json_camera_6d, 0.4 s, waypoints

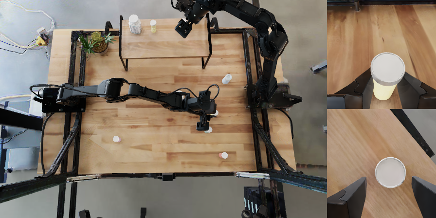R 101 -373 885, -28 -1 96, 61 -78 16, 47. L 241 21 960, 81 21 54, -11 97 -21, 22. Camera 983, 0 -21 -98
{"right": {"position": [0.101, -0.373, 0.885], "rotation": [-0.746, -0.628, -0.223, 0.606, -0.778, 0.165], "gripper": 0.047}, "left": {"position": [0.241, 0.021, 0.960], "rotation": [0.570, -0.116, -0.813, -0.108, 0.971, -0.214], "gripper": 0.022}}

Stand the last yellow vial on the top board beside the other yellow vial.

{"right": {"position": [0.195, -0.268, 0.844], "rotation": [-0.783, -0.561, -0.269, 0.532, -0.828, 0.179], "gripper": 0.047}, "left": {"position": [0.191, -0.038, 0.925], "rotation": [0.574, -0.160, -0.803, -0.026, 0.977, -0.214], "gripper": 0.009}}
